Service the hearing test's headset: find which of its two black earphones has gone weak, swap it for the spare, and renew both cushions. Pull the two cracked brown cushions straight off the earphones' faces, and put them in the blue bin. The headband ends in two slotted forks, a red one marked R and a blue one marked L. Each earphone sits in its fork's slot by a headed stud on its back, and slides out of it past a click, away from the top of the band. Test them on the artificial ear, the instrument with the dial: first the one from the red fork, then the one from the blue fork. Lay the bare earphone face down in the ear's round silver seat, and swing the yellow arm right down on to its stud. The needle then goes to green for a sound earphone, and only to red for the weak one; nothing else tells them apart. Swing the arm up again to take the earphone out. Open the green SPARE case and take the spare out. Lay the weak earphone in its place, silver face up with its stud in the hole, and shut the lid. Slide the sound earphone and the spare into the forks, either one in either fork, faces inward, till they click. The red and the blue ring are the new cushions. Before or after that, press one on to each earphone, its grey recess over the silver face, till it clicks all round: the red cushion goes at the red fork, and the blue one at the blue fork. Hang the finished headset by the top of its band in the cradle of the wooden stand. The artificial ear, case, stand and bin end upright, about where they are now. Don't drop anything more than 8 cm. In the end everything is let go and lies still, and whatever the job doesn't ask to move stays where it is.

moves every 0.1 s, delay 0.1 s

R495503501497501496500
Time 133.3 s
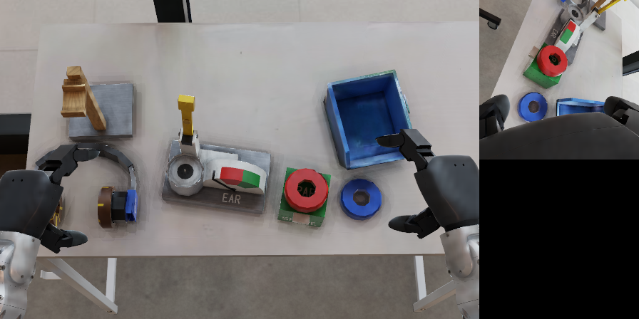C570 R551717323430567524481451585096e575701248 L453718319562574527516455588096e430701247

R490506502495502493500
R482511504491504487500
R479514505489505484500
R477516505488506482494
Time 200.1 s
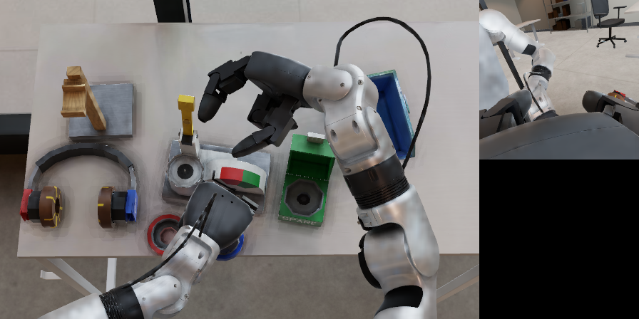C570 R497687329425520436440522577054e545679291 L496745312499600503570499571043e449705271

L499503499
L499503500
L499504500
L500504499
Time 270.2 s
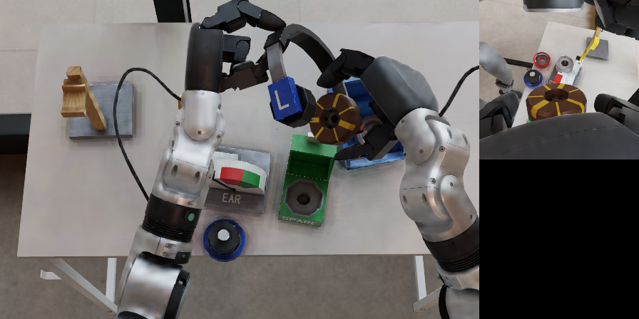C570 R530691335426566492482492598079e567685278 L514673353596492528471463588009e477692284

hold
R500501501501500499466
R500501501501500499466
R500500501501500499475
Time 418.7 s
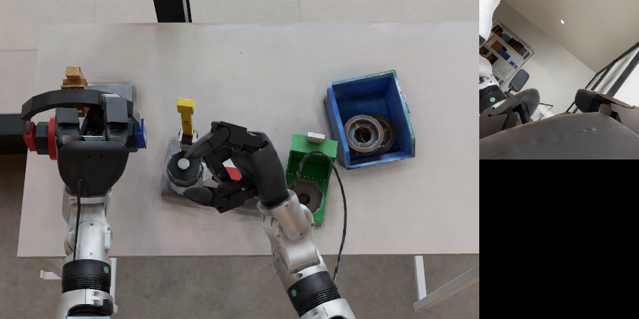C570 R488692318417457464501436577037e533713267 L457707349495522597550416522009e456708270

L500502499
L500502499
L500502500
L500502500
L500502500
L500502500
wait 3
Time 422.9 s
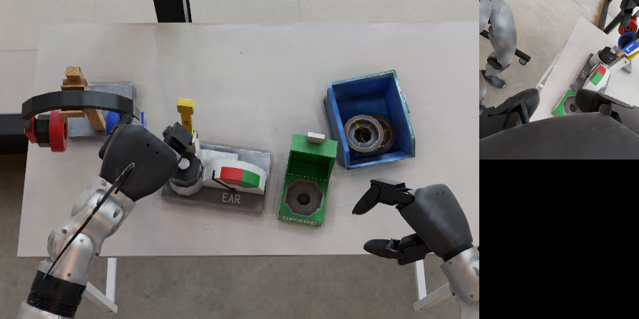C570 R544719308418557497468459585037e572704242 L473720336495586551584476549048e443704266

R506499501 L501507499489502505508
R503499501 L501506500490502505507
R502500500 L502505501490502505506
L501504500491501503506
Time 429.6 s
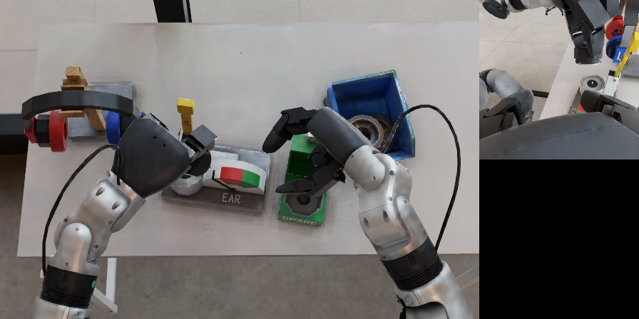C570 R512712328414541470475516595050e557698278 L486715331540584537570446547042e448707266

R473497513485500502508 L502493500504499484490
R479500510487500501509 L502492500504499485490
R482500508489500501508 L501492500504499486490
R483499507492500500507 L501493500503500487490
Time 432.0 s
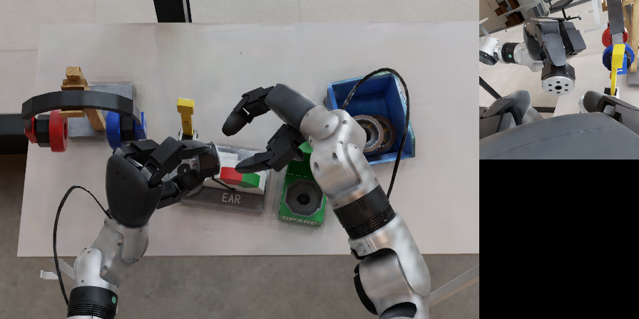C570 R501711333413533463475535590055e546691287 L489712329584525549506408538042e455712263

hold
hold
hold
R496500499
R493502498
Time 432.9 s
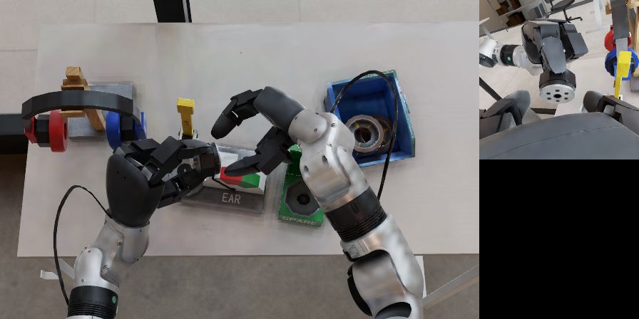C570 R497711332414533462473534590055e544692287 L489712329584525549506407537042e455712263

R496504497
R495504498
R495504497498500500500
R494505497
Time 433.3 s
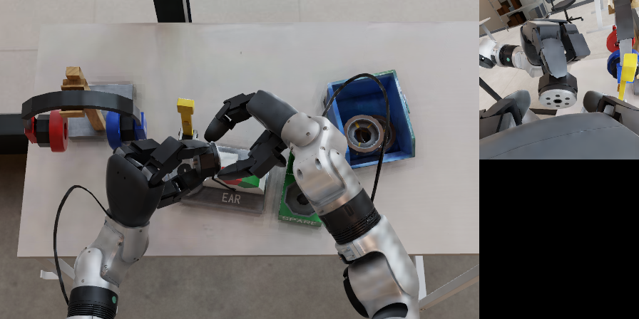C570 R494712331414532461472534590056e543693287 L489712329584525549506407537042e455712263

R495505497
R497504498
R499504499
R500503499500500499467
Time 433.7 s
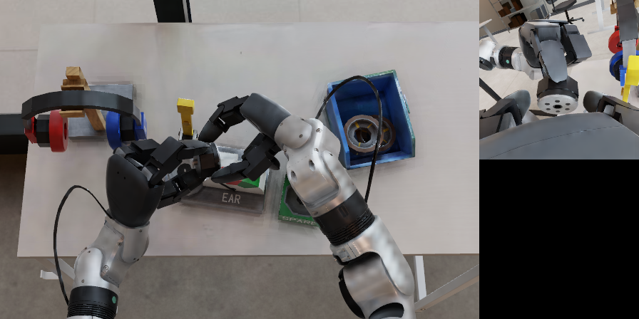C570 R493712330414532461473535590056e542693287 L489712329584525549506407537042e455712263

R500503499500500499467
R501503499499500499476
R501503500500500500486
R501503500500500500486
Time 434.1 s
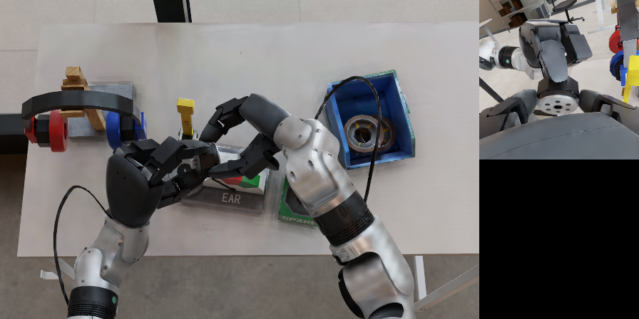C570 R493713330414532461472535589041e542693287 L489712329584525549506407538042e455712263

R501502500500500500486
hold
hold
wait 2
L500499501501500500520
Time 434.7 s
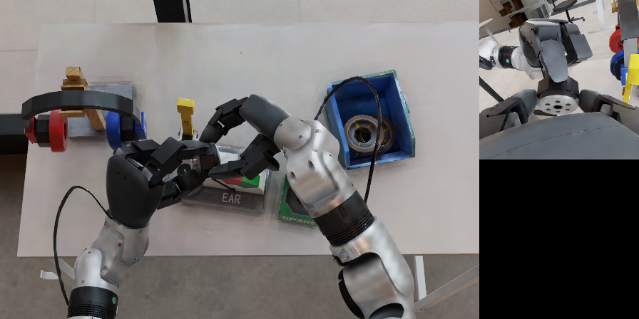C570 R493713330414532461472535589041e542693287 L489712329584525549506408538043e455712263

L500499501501500500520
L500499500501500500514
L500501500500500501511
L500502500499500501508
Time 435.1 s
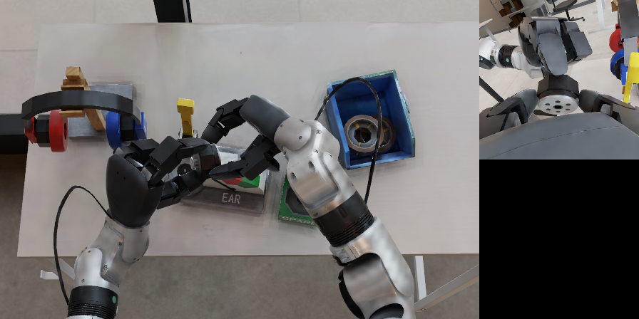C570 R493713330414532461472535589041e542694287 L489712329584524549505407537052e455712263

L500502500499500501507
L500501501500500501506
L500501500500500501505
L500501500500500501505
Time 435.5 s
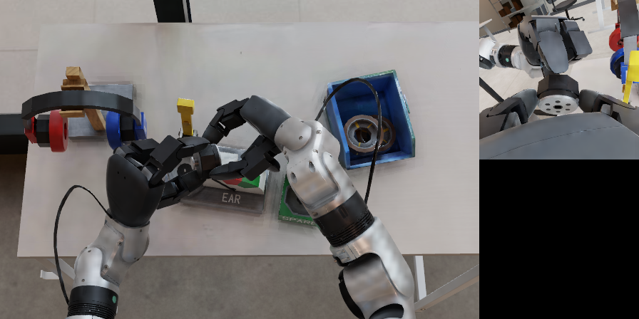C570 R493713330414532461473536589041e542694286 L489712329584525549506407537054e455712263

L499501500499500500505
L499501500499500500505
R503500500503497497490 L493499496500500500505
R507501500507495495490 L488497493
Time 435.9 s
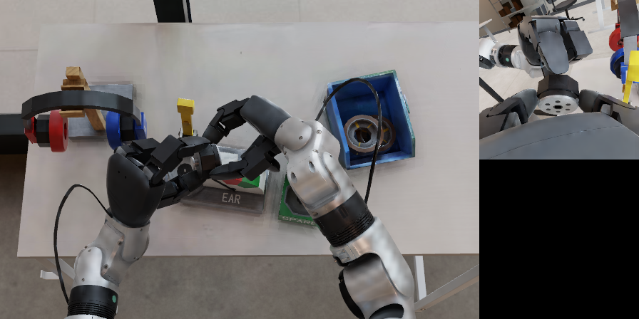C570 R494713330414533461472535589041e543694286 L489712329583526549507407537054e454712262

R512503499512491492490 L482493490
R514504497515489491490 L480491489
R515505497516488489490 L486492493
R514505497516487489490 L494494497
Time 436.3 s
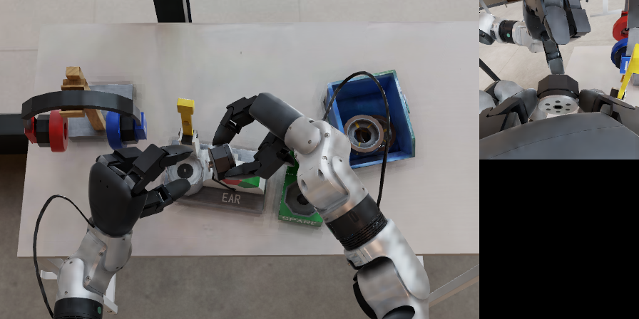C570 R500715330423548459466524591041e547694285 L483711325583526549507407537054e452713259

R515505497516487489490 L499497500
R516506497516487489490 L499498500
R515505497516487490490
R515505497516487490490
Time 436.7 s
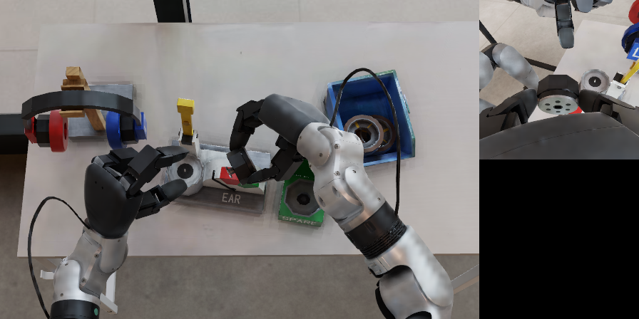C570 R506717330437566459455512589041e553693283 L483710325584525549507407537054e451713258

R515504498517487490490
R515504498517487490490
R515504498517487490490
R516505498517488490490
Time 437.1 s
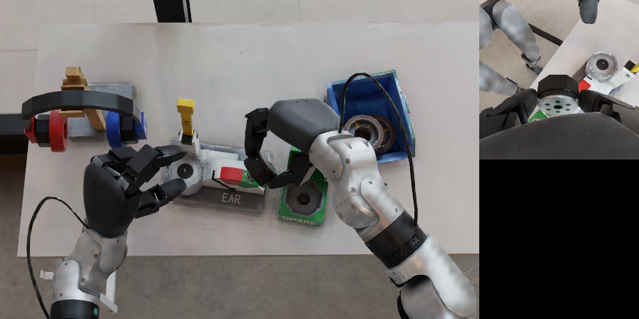C570 R512718329452581466443501582041e559693280 L482710325583525549506407537054e451713258

R516504498517488490490
R517504498516488490490
R516504499516487490490
R517504499516488490490
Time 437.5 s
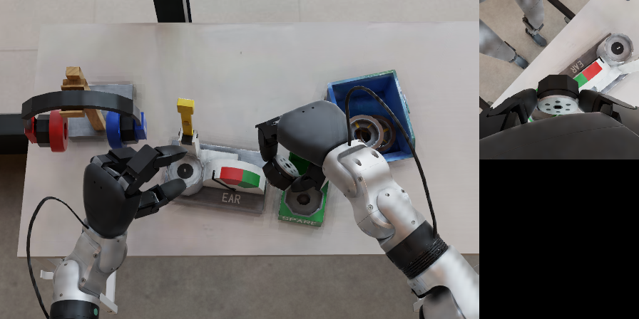C570 R519720329468592477431494572041e565692277 L482710325584525549506407537054e451713258

R517504498517488490490
R517504498517488490490
R516504498516488490490
R517504499516488490490
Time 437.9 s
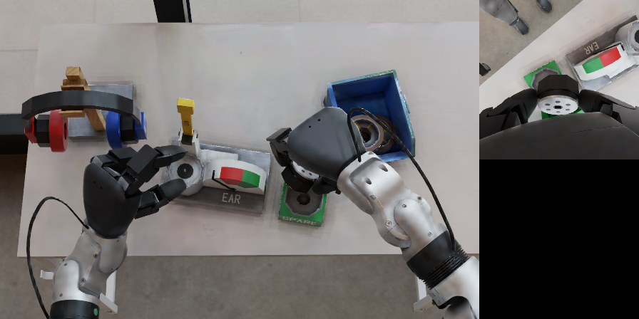C570 R525722328483598494420490559041e569690274 L482710325584525549506407537054e451713258

R518504499516488490490
R518505498516488490490
R518505498516488490490
R518505498516489490490
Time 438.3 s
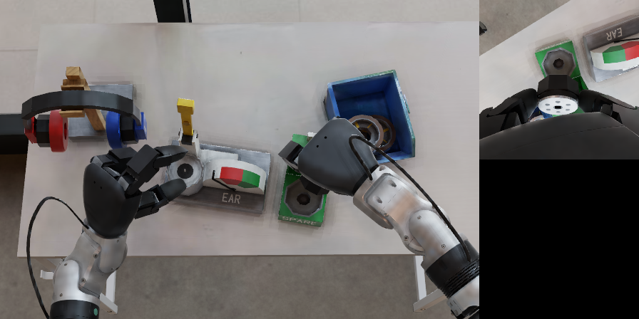C570 R532724328497599514410491542041e573688270 L482710325584525549506407537054e451713258

R519504499516489490490
R518504499516489491490
R512503500511493494490
R512503499509494495490
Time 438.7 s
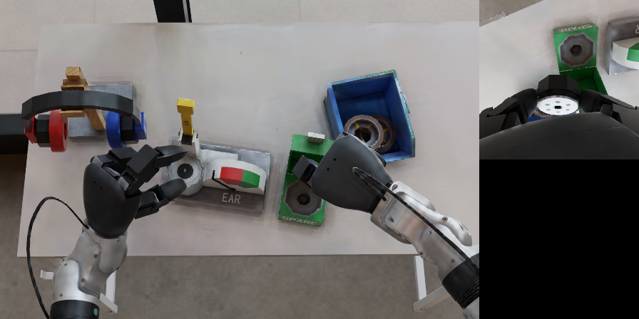C570 R536725327504595530405494530041e576687267 L482710325584525549506407537054e451713258

R512502500508495495490
R513502500508495495490
R510502500507497496490
R512503500506497496490
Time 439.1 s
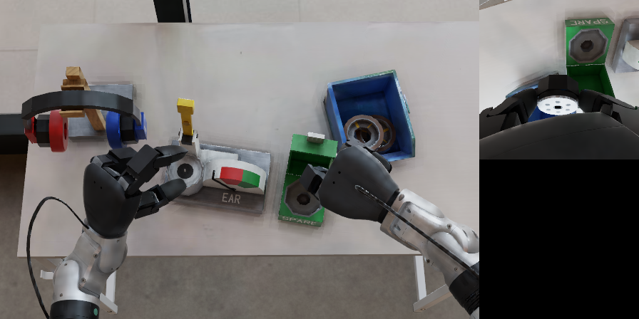C570 R539726327506592539403497522041e577686265 L482710325584525549506407537054e451713258

R512502500507497496490
R512502501507497496490
R511502501506498497490
R508501501503500498490
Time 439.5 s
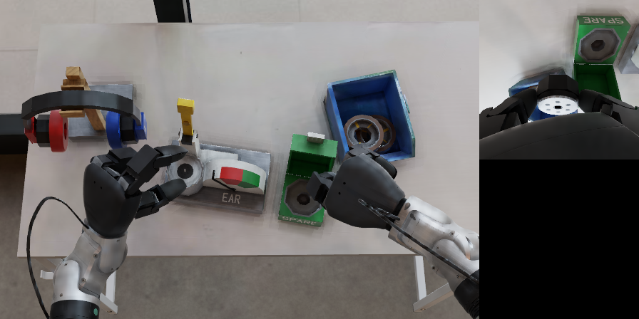C570 R541727327508588547401500516041e577686264 L482710325584525549506407537054e451713258

R507500501
R506500501
R505500501
R505500501
R504500501
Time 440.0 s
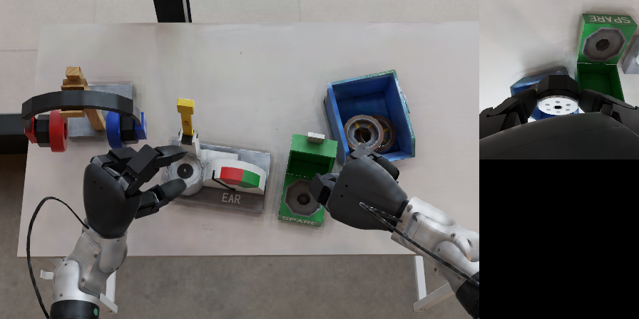C570 R542727327509588547401502516041e577686264 L482710325584525549506407537054e451713258

R503499501
R502499501
hold
hold
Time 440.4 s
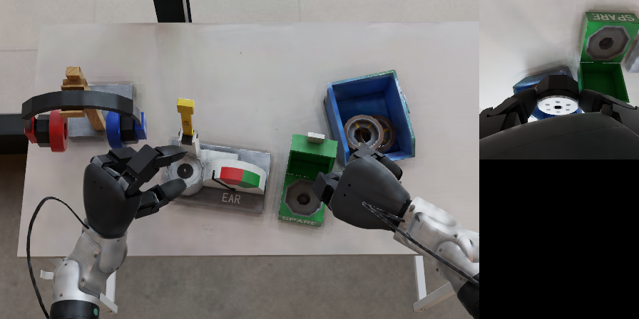C570 R543727327510587547402502518041e577686264 L482710325584525549506407537054e451713258

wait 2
R492505500
R485510500
R475517499501501500490
R472520498
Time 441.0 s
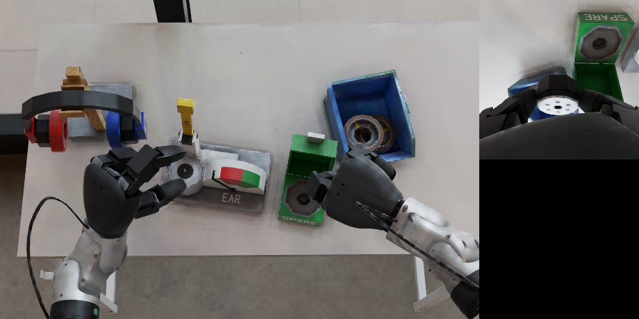C570 R539730327509588547402500519041e576689264 L482710325584525549506407537054e451713258

R475517498
R481514499
R484513498500500499490
R485513498
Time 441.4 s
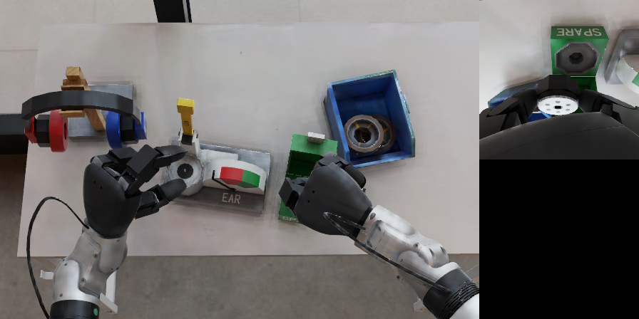C570 R531735327509587548402499520041e572694266 L482710325584525549506407537054e451713258

R487511498
R489509498
R490507498
R492506498
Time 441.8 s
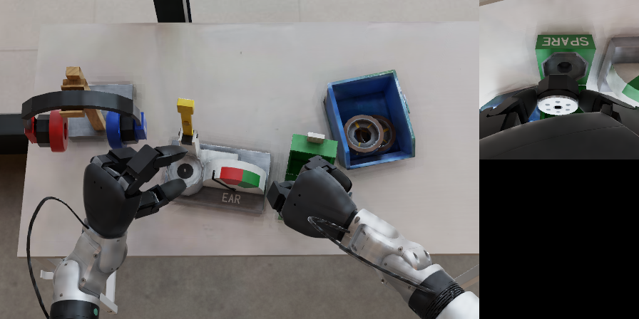C570 R528737327509587548402499520041e570697267 L482710325584525549506407537054e451713258

R494507498
R496508498
R496509498
R496508498
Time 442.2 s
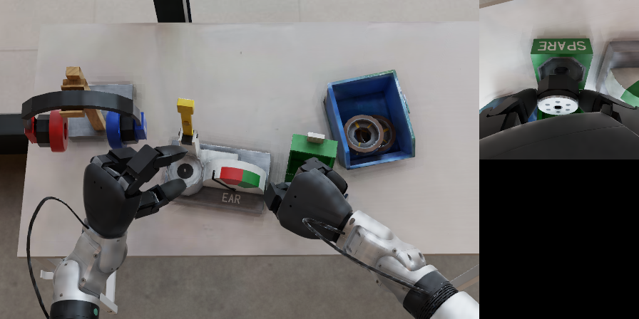C570 R527740327510587548402500521041e569698267 L482710325584525549506407537054e451713258

R496505498
R496503498
R496502497
R496502497
